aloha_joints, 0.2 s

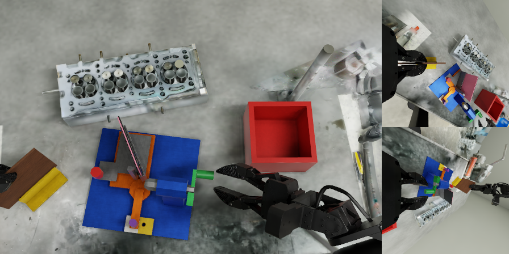R joints 28 -36 1 -152 14 21 51, 312 -65 152, 44 76 -48, 86 -20 47, 33. L joints -76 99 -69 -128 56 60 -42, 360 381 168, 25 -31 -92, -76 -65 1, 5. Camera 156 16 993, 32 -3 -95, -9 -100 0
[-1.320, 1.726, -1.201, -2.242, 0.973, 1.044, -0.727, 0.05, 0.494, -0.620, 0.010, -2.645, 0.244, 0.363, 0.895, 0.32]

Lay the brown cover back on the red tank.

[-1.369, 1.725, -1.103, -2.268, 0.932, 1.107, -0.875, 0.00, 0.494, -0.620, 0.010, -2.645, 0.244, 0.363, 0.895, 0.33]
